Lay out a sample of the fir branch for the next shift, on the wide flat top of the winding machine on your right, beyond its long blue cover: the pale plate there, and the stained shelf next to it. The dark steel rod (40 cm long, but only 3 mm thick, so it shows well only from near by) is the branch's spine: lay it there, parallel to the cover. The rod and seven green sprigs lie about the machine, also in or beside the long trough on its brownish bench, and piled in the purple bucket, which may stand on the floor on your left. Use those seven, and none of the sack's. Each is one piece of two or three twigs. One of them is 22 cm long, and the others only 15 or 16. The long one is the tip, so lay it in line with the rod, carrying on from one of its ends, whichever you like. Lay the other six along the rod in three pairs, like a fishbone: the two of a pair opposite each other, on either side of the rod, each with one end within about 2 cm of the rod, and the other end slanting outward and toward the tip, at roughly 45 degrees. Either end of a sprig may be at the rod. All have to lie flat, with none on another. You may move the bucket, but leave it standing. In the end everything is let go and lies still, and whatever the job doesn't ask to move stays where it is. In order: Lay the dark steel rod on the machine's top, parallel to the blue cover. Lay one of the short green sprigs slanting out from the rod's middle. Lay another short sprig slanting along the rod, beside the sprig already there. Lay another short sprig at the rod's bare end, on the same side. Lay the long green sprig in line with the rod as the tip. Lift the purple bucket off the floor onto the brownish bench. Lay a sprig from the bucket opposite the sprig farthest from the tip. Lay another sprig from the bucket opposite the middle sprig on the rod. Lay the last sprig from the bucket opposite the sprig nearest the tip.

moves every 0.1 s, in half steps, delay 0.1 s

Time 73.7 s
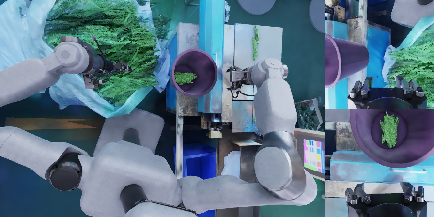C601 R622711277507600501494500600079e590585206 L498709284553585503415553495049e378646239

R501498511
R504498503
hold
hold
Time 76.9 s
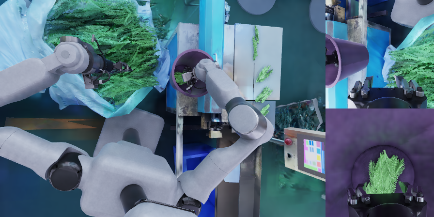C601 R586768286501600500464500593069e595621230 L497709284553585503415553495049e378646239

R499502498498500501460
R498504496498500501460
R497504495498500501460
R500504496500500500460
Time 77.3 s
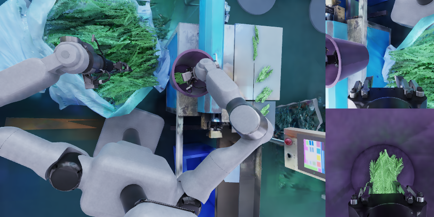C601 R586768286501600500464501593040e597623230 L497709284553585503415553495049e378646239

R498502496500500500460
R498502496
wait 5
R500476500
R500452500
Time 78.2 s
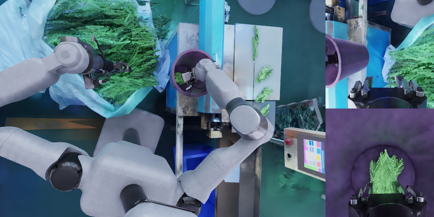C601 R586768285500600499464501593040e597621229 L497709284553585503415553495049e378646239

R502410504
R500384504e518434451
R498362510e520430441
R497358508
